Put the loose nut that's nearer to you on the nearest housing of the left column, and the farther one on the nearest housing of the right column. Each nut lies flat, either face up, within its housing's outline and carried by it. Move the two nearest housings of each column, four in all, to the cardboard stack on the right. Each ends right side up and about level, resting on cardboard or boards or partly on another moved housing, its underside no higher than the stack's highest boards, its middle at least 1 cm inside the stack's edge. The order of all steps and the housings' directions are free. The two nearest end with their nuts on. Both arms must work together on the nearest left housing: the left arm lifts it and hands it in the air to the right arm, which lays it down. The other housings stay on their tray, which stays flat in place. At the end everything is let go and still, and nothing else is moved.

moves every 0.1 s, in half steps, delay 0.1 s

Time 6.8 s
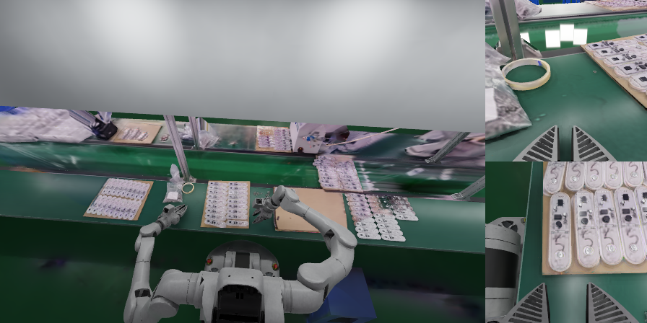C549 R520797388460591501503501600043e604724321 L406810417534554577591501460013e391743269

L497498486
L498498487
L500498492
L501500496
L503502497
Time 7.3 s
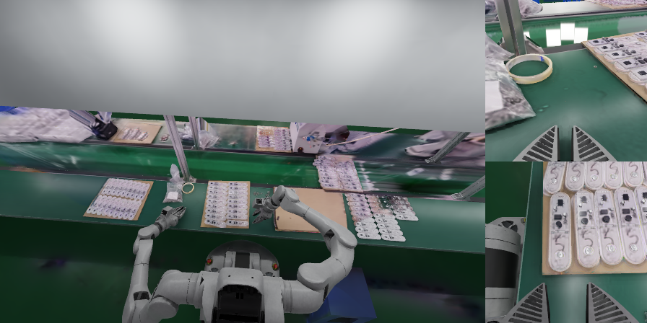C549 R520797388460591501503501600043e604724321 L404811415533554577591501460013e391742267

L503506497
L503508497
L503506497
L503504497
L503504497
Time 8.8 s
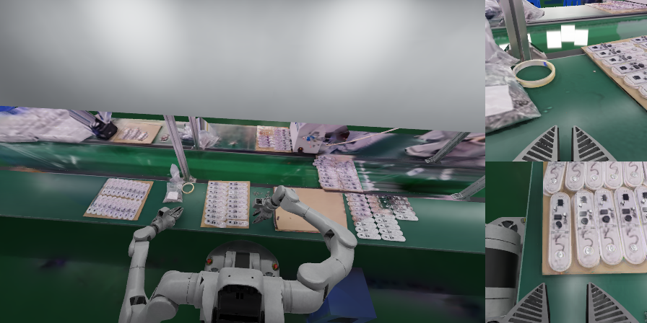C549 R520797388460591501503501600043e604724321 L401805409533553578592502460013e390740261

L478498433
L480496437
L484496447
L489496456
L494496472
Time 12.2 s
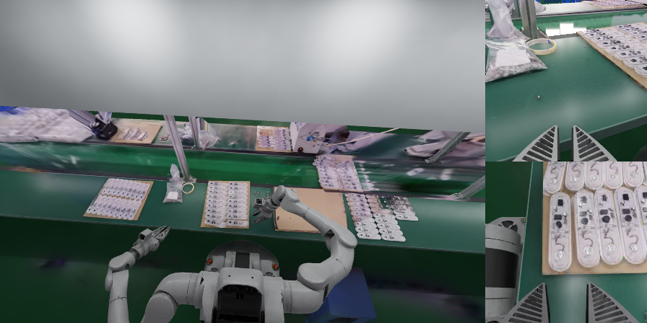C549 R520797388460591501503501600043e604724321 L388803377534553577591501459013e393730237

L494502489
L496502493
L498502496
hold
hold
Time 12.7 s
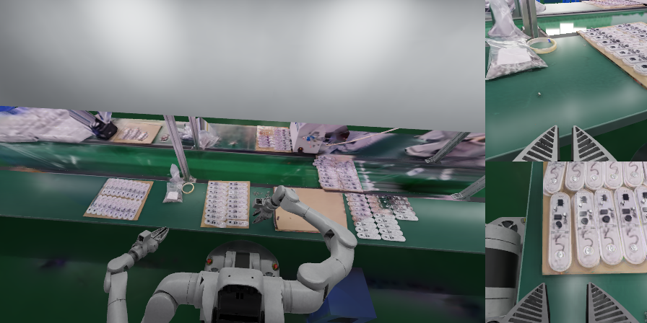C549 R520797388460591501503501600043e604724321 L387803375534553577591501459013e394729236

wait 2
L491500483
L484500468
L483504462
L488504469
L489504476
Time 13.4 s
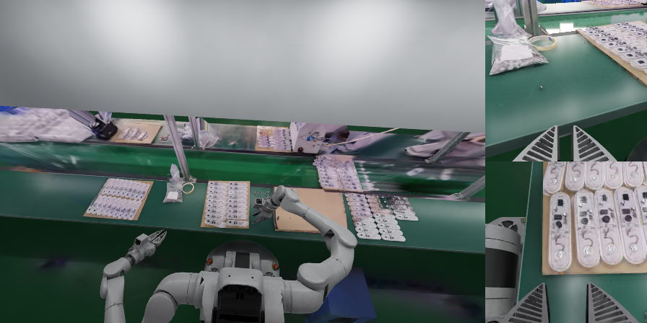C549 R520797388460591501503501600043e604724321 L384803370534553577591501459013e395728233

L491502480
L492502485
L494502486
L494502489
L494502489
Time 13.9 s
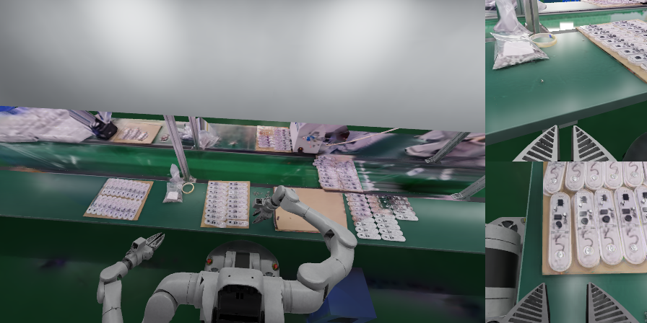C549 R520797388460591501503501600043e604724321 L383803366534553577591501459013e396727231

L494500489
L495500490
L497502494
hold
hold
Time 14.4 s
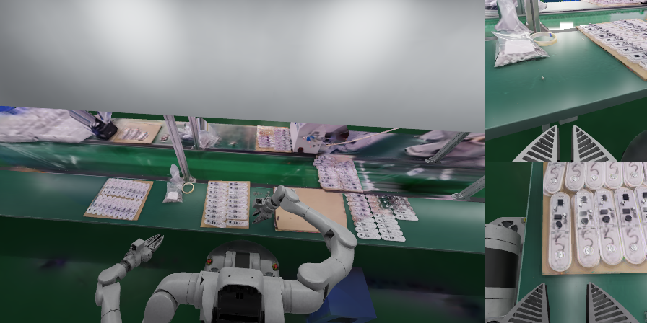C549 R520797388460591501503501600043e604724321 L382803364534553577591501459013e396726230

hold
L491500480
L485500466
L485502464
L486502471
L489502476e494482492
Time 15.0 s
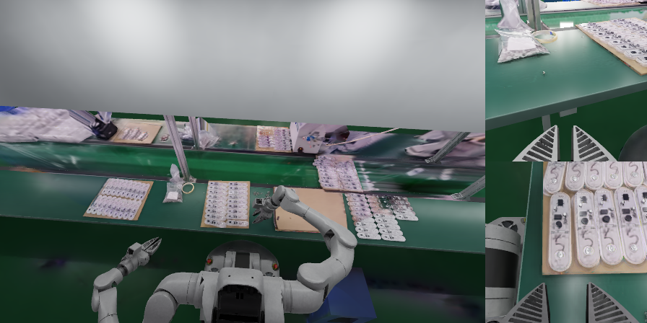C549 R520797388460591501503501600043e604724321 L379803358534553577591501459013e397724228

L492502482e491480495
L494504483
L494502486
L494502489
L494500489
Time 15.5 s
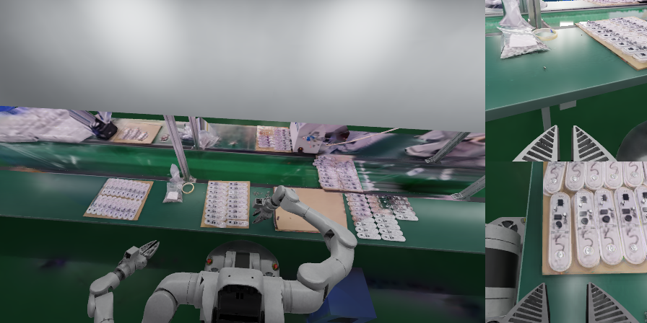C549 R520797388460591501503501600043e604724321 L378803354534553577591501459013e396721227

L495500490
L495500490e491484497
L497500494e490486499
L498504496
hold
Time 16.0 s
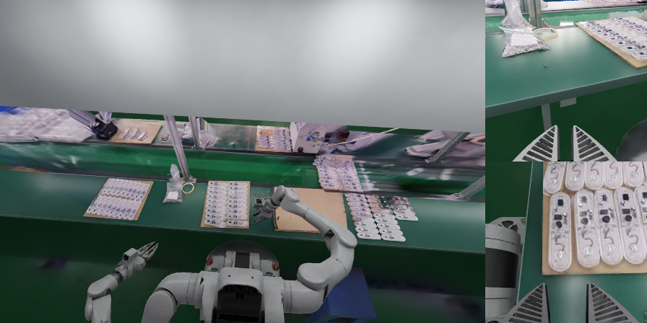C549 R520797388460591501503501600043e604724321 L377803352534553577591501459013e396720226

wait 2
L508502529497484500500
L517500558497470500500
L522500540499478499500
L520498540500476500500
L520498557500468500500
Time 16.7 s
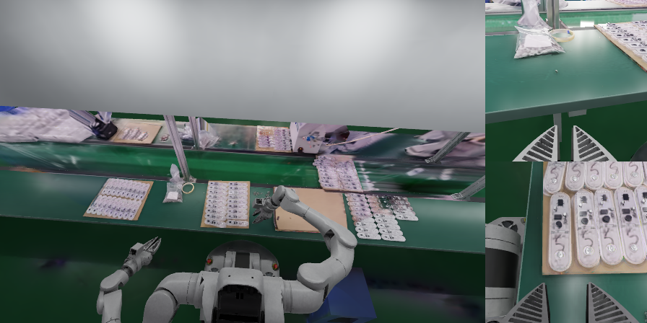C549 R520797388460591501503501600043e604724321 L379803361521554581597501474013e400722223

L521498545501478499500
L518496548500478500500
L517498560499468501500
L518494548500478500500
L516492548501476499500
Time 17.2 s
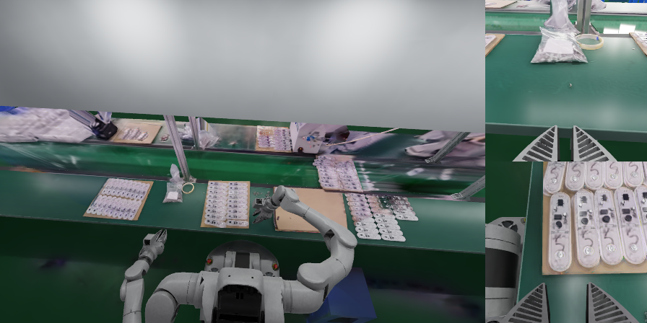C549 R520797388460591501503501600043e604724321 L384803373501555584600501498013e408731224

L517496560500468500500
L517492549501478501500
L511490552501476501500
L513496562501468501500
L516490556503476500500
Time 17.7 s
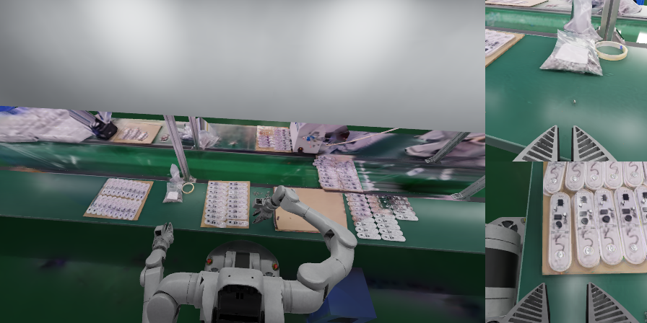C549 R520797388460591501503501600043e604724321 L387804385481555581598501522013e415744233

L502496554503484500500
L495508555500486500500
L496510554500486500500
L496506545501488501500
L497502527
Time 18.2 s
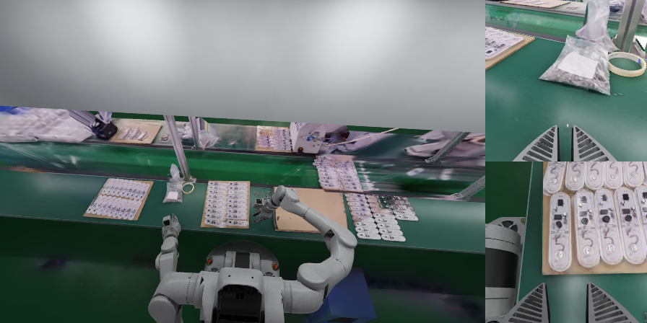C549 R520797388460591501503501600043e604724321 L389806398470555578593501536013e422755247

L493506519
L491512516
L492510517
L495508517
L495506514
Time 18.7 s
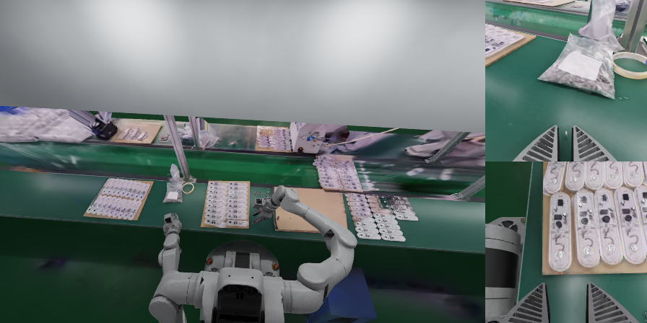C549 R520797388460591501503501600043e604724321 L387809402468555577593501538013e423758252

L495504511
L496504510
L496504510
L497504511
L497500509
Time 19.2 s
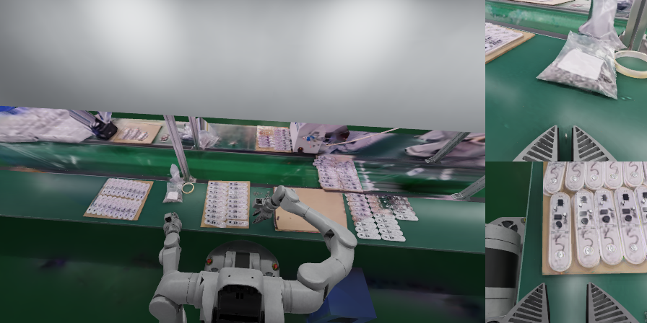C549 R520797388460591501503501600043e604724321 L387811404468555577593501538013e423758254

L499498504
hold
hold
hold
hold
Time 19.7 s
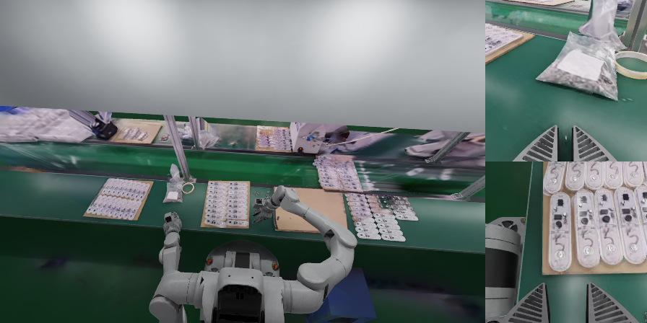C549 R520797388460591501503501600043e604724321 L386811404468554578593501537013e422759255

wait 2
L502498510
L503498514
L502498510
L502500504
L504502501
L503502500
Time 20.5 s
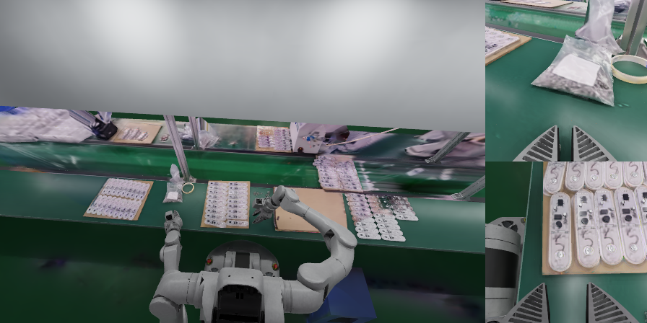C549 R520797388460591501503501600043e604724321 L387810407468554578593501537013e422759257

L503502500
hold
L501502499
L500502497
L501502496
L497502492
L494500489
L493500490
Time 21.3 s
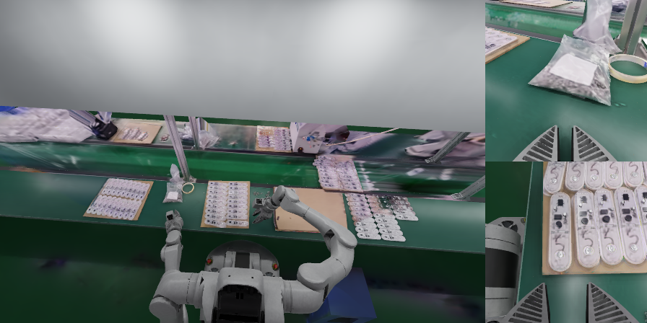C549 R520797388460591501503501600043e604724321 L388810407468554578593501537013e423759257

L496502493
L498502496
L500502497
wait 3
L500502497
L501506496
L504504498
L506502503
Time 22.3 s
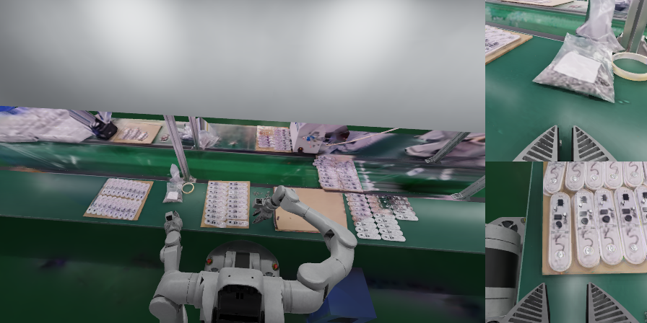C549 R520797388460591501503501600043e604724321 L387810406468554578593501537013e423759256

L507500504
L506500503
L504498504
L504498504
L503498503
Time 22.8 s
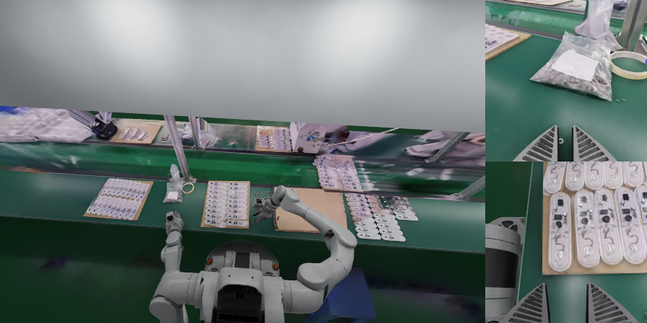C549 R520797388460591501503501600043e604724321 L389811406468554578593501537013e423759256

L499498501
L496496499
L491496497
L490498496
L496502496
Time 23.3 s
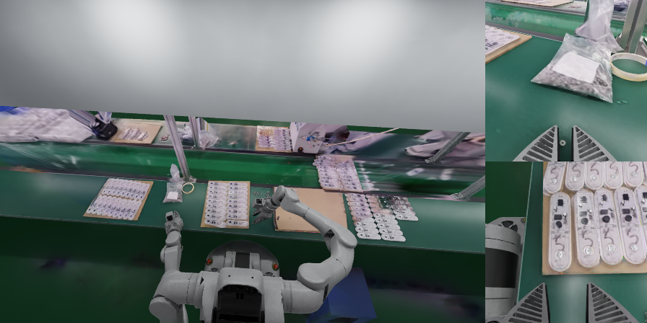C549 R520797388460591501503501600043e604724321 L388810406468554578593501538013e423759256

hold
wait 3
L501502501
L502504504
L502506504
L503504503
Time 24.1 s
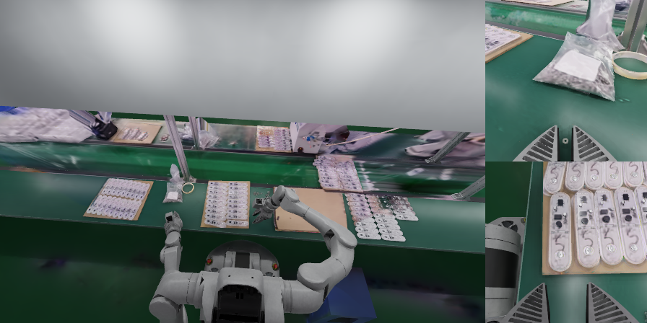C549 R520797388460591501503501600043e604724321 L387811405468554578593501538013e423759255

L501504501
L503504500
L503504500
L503504500
L503504500
L503504500
L503504500
hold
L503500500
L501496499
hold
L501500499
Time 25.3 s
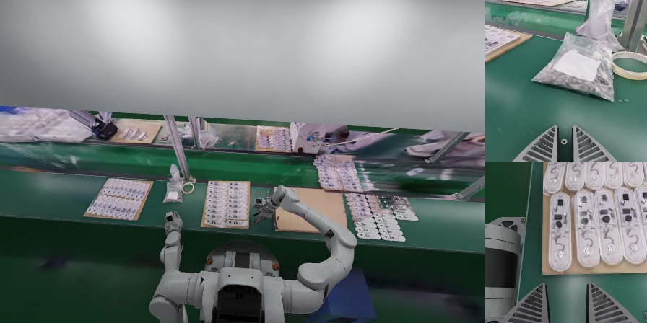C549 R520797388460591501503501600043e604724321 L388811406468554578593501537013e423759256

L500502500
L500504500
hold
hold
hold
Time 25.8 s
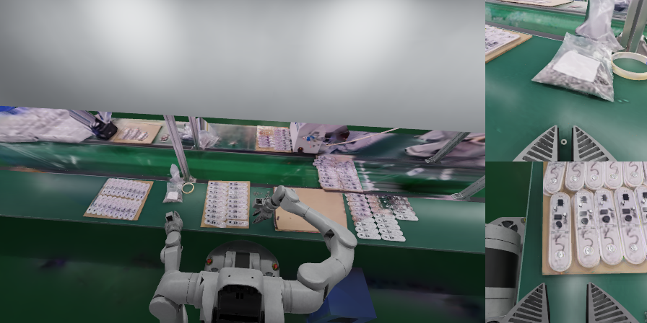C549 R520797388460591501503501600043e604724321 L388811406468554578593501537013e423759256

hold
L501504499500500500486
L501504499500500500486
L503476491
L505450483
L504448482
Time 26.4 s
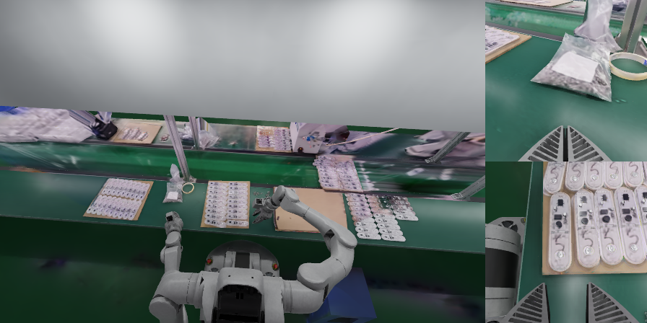C549 R520797388460591501503501600043e604724321 L388808405468554578593501537001e423759255

L505466483
L503484489
L498494496
hold
hold
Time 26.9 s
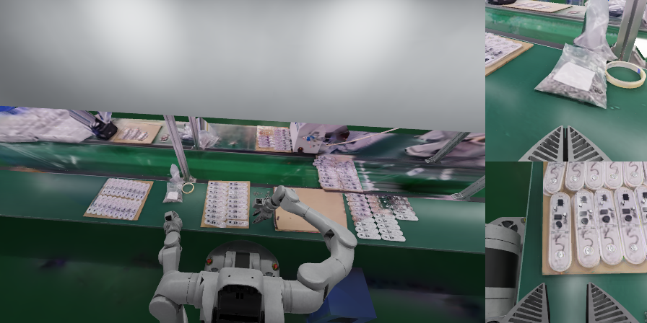C549 R520797388460591501503501600043e604724321 L389802402468554578593501537001e423758252

hold
L525496496501516499499
L554494493501532499499
L562492487499540501499
L563494485499540501499
L565492487501540501499
L565494487501540501499
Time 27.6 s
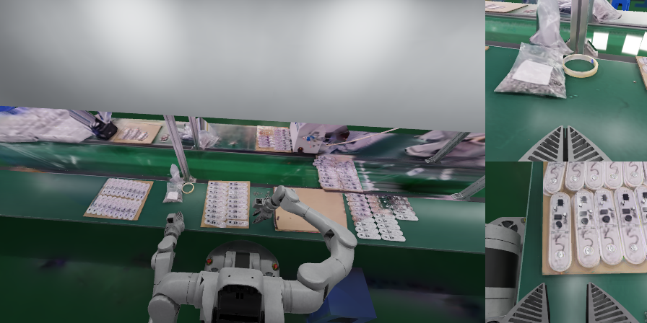C549 R520797388460591501503501600043e604724321 L403801400492554584600500509001e412751246

L563496485500540503499
L565496487499540501499
L565496487500540500499
L565496490501540501499
L568496487501540501499
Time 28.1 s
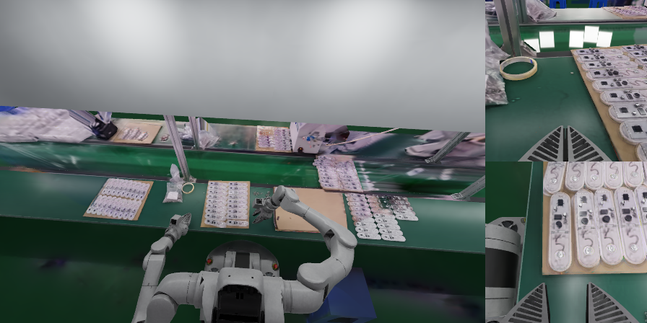C549 R520797388460591501503501600043e604724321 L421800397522554581597500474001e399741244

L570496487501540501499
L570498487501538501499
L570500487500536503499
L551498493500524503499
L551496496501522501499
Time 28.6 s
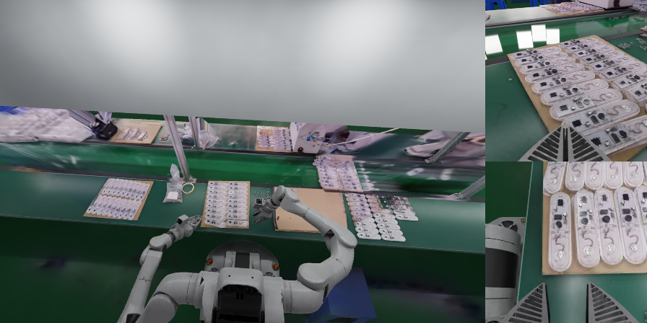C549 R520797388460591501503501600043e604724321 L438800393547554570583500445001e390735251

L565500490503526500499
L565500490501526501499
L565500490501522501499
L563502491501520501499
L556502493501518501499
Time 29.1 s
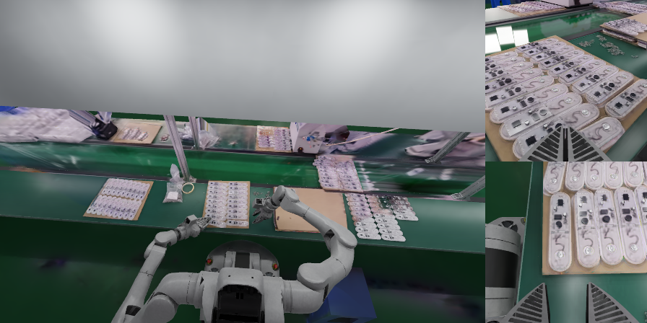C549 R520797388460591501503501600043e604724321 L455801390560554559571499429001e386734257

L538498497503512503499
L528506499504510501499
L525512496503508500499
L520512499501506501499
L517510500501506501499
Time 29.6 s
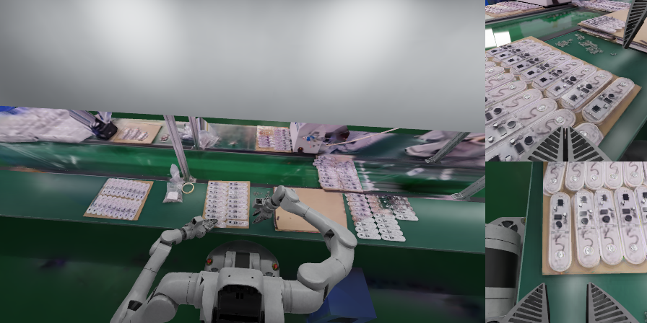C549 R520797388460591501503501600043e604724321 L464803388565554554564500423001e386735262

L513508501
L510506501501504501499
L507504501
L503506503
L501508501
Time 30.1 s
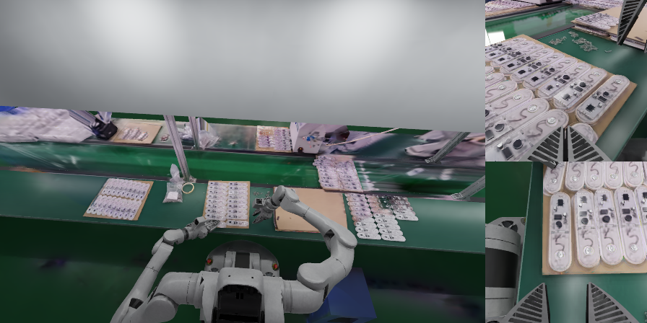C549 R520797388460591501503501600043e604724321 L467805387566554552562500421001e386736264

L500510503
L500506503
L500502503501500499514
L500500503501500499514
L501498501500502500511
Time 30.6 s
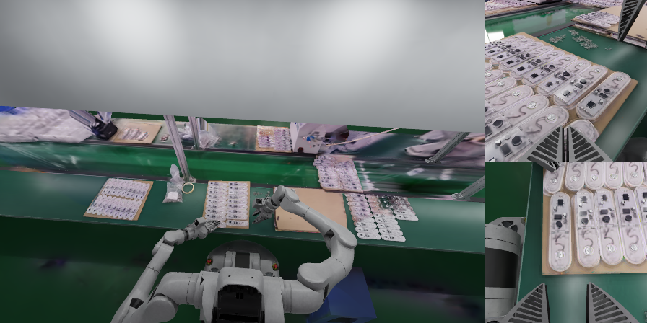C549 R520797388460591501503501600043e604724321 L467807387566554552562500421007e386736264

hold
hold
hold
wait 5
L489478514500496500500
L478454529500492500500
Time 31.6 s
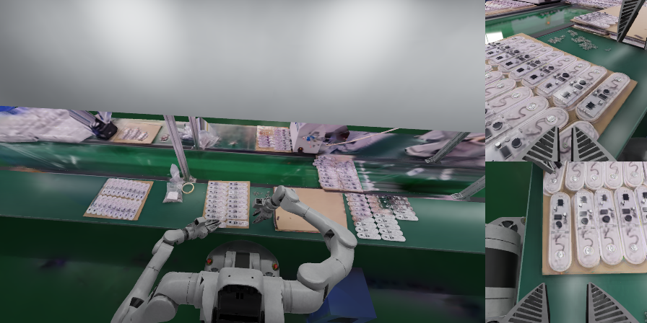C549 R520797388460591501503501600043e604724321 L467806388567554552561500421013e386736265

L466462548501486501500
L459488555501484501500
L456496558501482499500
L452496562501482499500
L454496564501482499500
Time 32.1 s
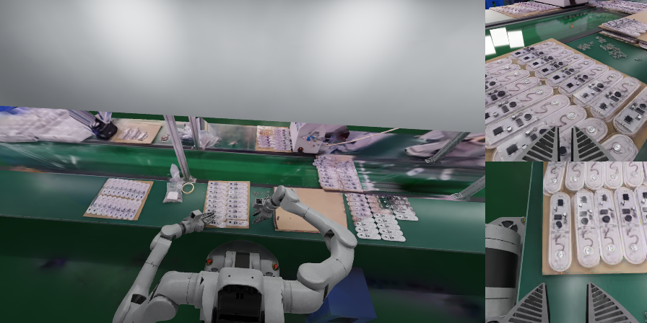C549 R520797388460591501503501600043e604724321 L458802399560554559570501429013e386737267

L455496562500482500500
L456498561500482500500
L455498562501482499500
L455498562501482499500
L456496561500482500500
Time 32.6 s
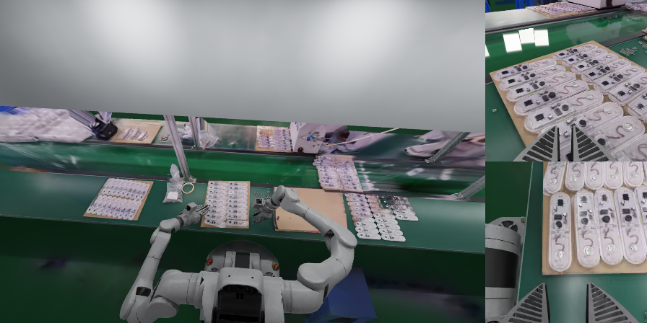C549 R520797388460591501503501600043e604724321 L446802414550554568580501441013e389741274

L455496562500482500500
L456496561501484499500
L459500563501484499500
L462502566500484500500
L462500566501484501500
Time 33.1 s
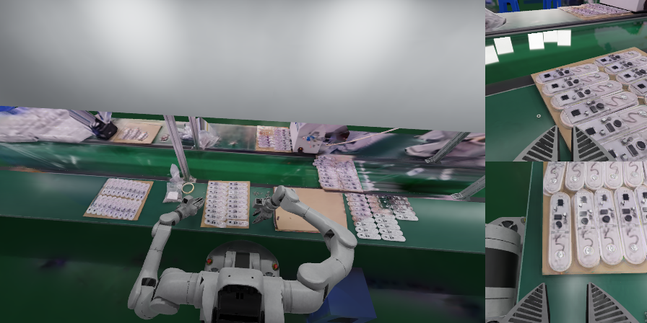C549 R520797388460591501503501600043e604724321 L435803429540554574588500453013e391744282

L474496542503490500500
L495506534
L505516538
L505512541501496501500
L502504535
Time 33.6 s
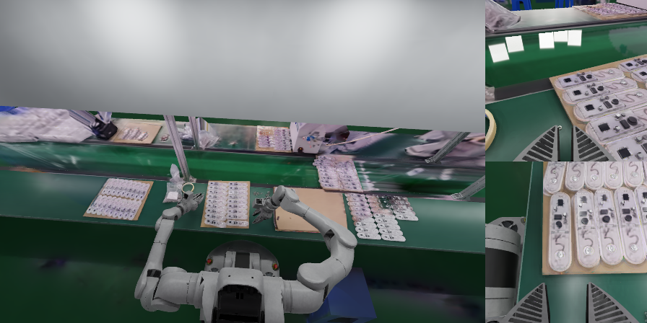C549 R520797388460591501503501600043e604724321 L433806439535554576591500458013e394746290

L502504527
L501506523
L501502520
L500502514
L499504510
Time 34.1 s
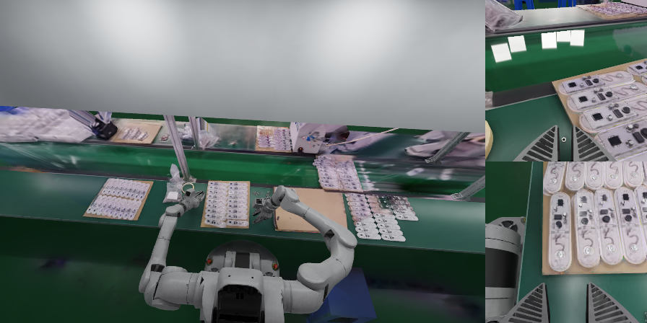C549 R520797388460591501503501600044e604724321 L434808444534554577591500459013e396747295

L500508508
L500508508
L500508508
L499502504
hold
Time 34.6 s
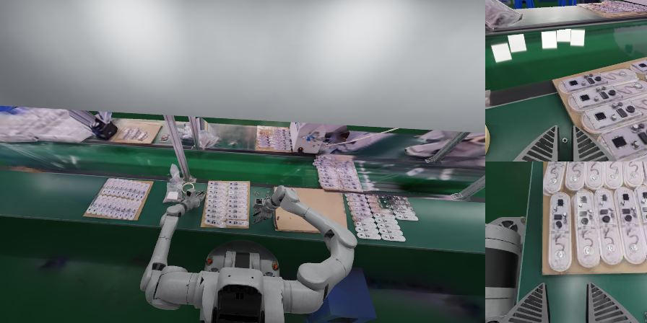C549 R520797388460591501503501600044e604724321 L434810445534554577591500459013e397747297

hold
hold
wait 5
L501504501
L504508501
L504510501
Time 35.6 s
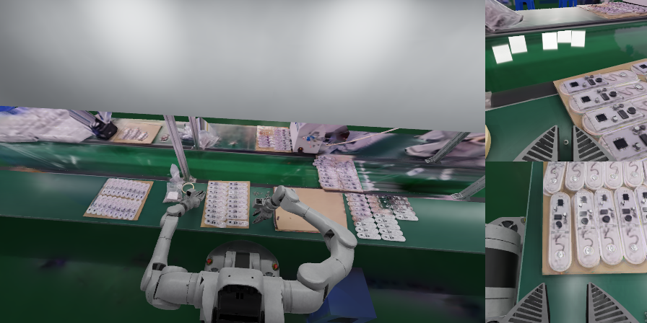C549 R520797388460591501503501600044e604724321 L434810446534554577591501459013e397747297

L504510501
L501504501
hold
L501504499
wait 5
L500500500
L500496500
L501498501
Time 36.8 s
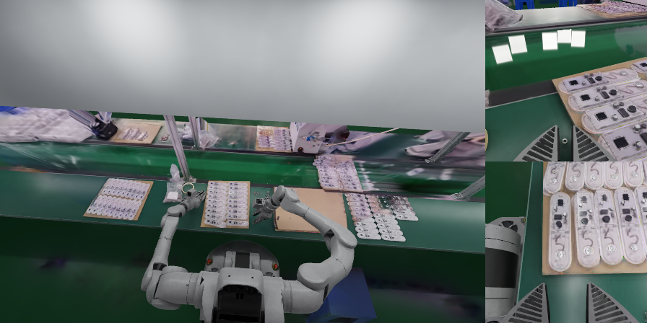C549 R520797388460591501503501600044e604724321 L435811446534554577591501459013e398747297

L503500503
L501502501
L500504500
hold
hold
